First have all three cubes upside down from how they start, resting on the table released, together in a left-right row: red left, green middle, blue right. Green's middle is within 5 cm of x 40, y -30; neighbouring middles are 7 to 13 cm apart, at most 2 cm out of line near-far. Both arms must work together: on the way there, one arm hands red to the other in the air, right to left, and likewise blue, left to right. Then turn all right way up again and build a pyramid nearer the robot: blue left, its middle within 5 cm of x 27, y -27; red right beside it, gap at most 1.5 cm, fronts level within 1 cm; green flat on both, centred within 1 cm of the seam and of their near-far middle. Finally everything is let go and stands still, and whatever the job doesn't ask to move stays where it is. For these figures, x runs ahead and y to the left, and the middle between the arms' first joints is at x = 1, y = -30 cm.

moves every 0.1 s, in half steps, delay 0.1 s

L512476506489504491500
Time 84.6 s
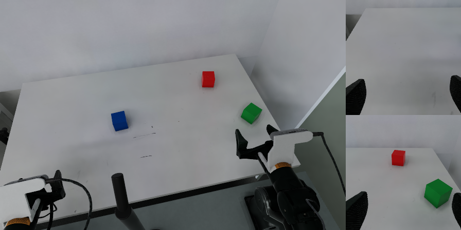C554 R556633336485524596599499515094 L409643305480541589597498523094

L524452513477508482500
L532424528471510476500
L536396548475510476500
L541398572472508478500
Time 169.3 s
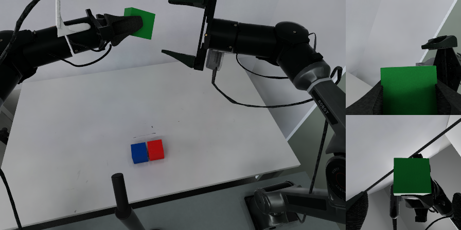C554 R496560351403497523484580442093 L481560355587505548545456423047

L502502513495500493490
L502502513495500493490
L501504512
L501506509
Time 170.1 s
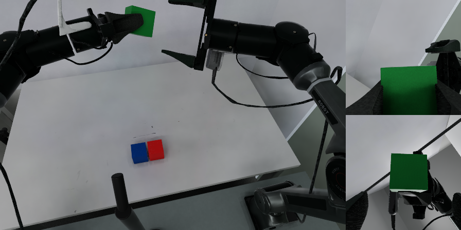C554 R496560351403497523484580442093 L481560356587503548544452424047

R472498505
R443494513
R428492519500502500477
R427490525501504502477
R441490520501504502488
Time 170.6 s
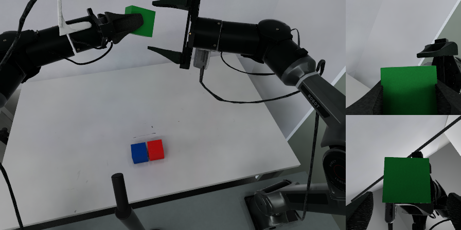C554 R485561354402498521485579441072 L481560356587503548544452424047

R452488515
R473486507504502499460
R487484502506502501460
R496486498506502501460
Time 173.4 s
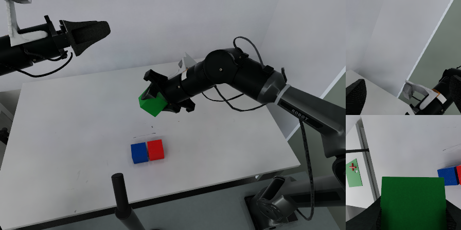C554 R484608339435573522573567492048 L466558347587503548544455423094

R489560520534502471490 L496514505493500497500
R492546523531502478490 L498510504493500497500
R492550523534500476490 L498506501
R485556520538498473490 L498504501
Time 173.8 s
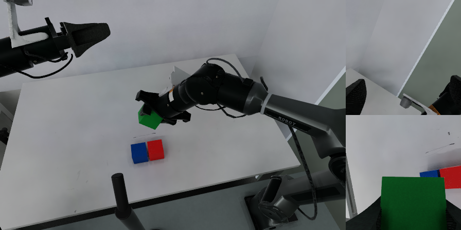C554 R483618337447580527583556496048 L465559347587503548544453423094

R487540524534498479490 L500504503
R487544524535496477490
R483550522539492472490
R481560518543490467490
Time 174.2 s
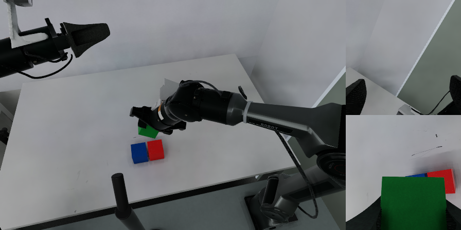C554 R481629335460585534591542502047 L465559347587503548544453424094

R483562517543488464490
R491536521536490475490
R494528526534488476490
R497526527536488475490
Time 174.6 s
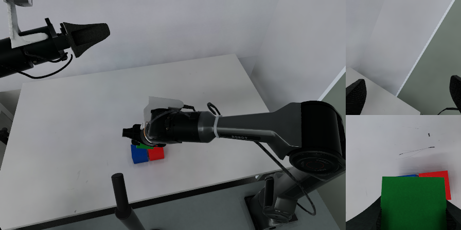C554 R478640333474587542596525509047 L465559347587503548544452424094

R498522528534488476490
R496514530531488481490
R496504532530490486490
R497498534527490490490
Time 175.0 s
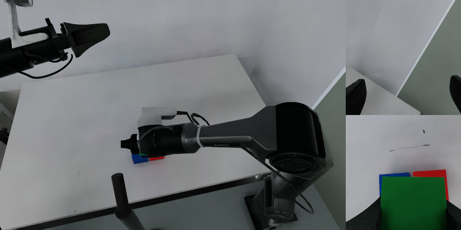C554 R478648333483587547598513513047 L465559347587503548544452424094

R497494534526490491490
R498492531524490493490
R498492531524490493490
R499490533524490493490
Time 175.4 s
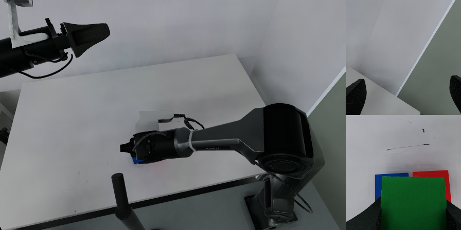C554 R477651333485586548599509513047 L465559347587503548544452424094

R500490534524490493490
R502484533524490495490
R500478532524490495490
R500476532522490497490
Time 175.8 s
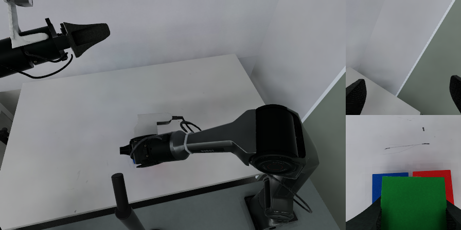C554 R477653333487586550599508513047 L465559347587503548544452424094

R502476530521490495490
R503476532522490497490
R503474532520490498490
R502476530519490496490
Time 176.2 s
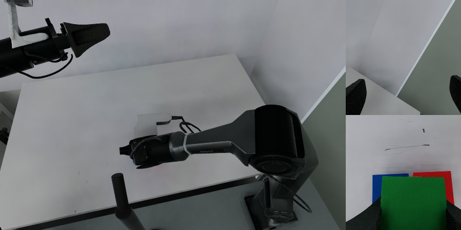C554 R477653334487585552599506514047 L465559347587503548544452424094

R500478524516490498490
R501482519513492498490
R499486513509494499490
R499492508504496499490
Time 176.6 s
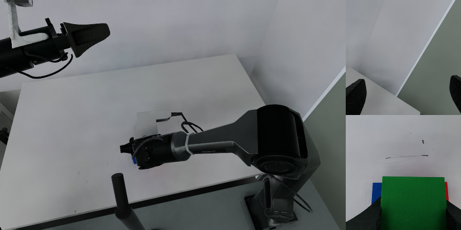C554 R477651336485582556598505518047 L465559347587503548544452424094

R501498504
hold
hold
hold
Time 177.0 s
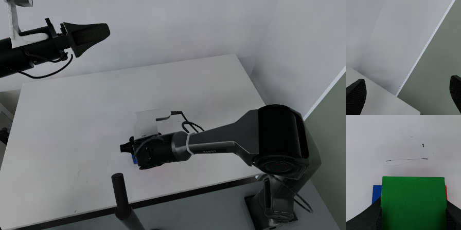C554 R477650336485581556598504519047 L465559347587503548544452424094

hold
R496516505499502496490
R494534509499502491490
R493532507499502491490
R493522507
R493510505499502498540
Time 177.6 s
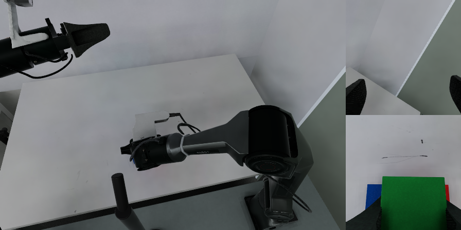C554 R477655337489582556598500519047 L465559347587503548544452424094

R493506505500502500540
R499472481500502500540
R503440459500502500520
R508416443500500500505
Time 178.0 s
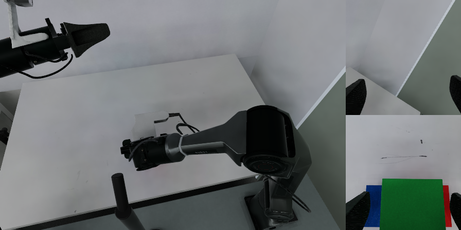C554 R478652336490582557598500518093 L465559347587503548544452424094

R509410433
R508442453
R503474473
R499496488
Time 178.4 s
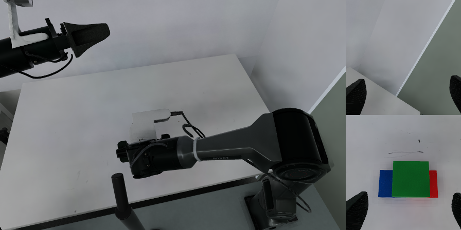C554 R479640328489581557598501519093 L465559347587503548544452424094

R498502494
R495500493
R495500493
R497502495
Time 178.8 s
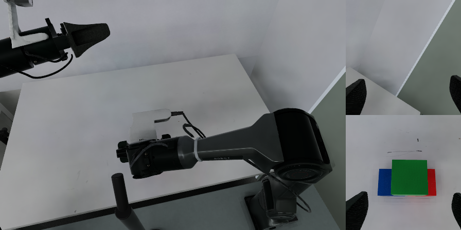C554 R479640328489582557598501518093 L465559347587503548544452424094

R498504497
R499504498
hold
hold
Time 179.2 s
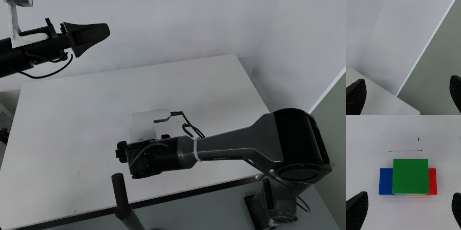C554 R478640327489582556598500518093 L465559347587503548544452424094

hold
hold
hold
hold
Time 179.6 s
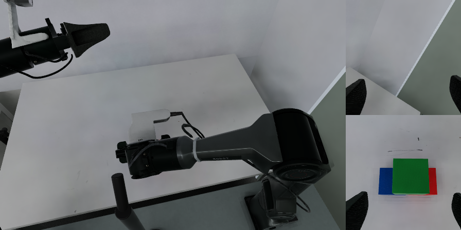C554 R478640327489582556598500518093 L465559347587503548544452424094

hold
hold
hold
hold
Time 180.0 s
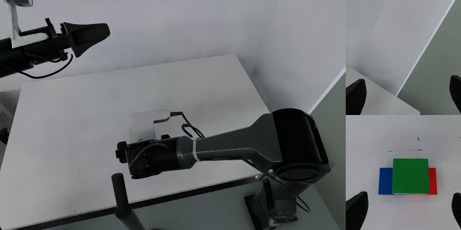C554 R478640327489582556598500518093 L465559347587503548544452424094

hold
hold
hold
hold
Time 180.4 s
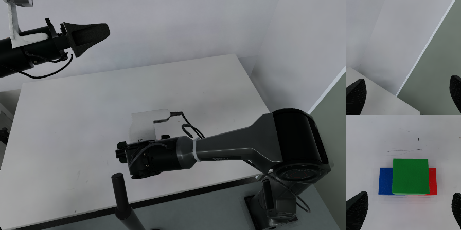C554 R478640327489582556598500518093 L465559347587503548544452424094

done
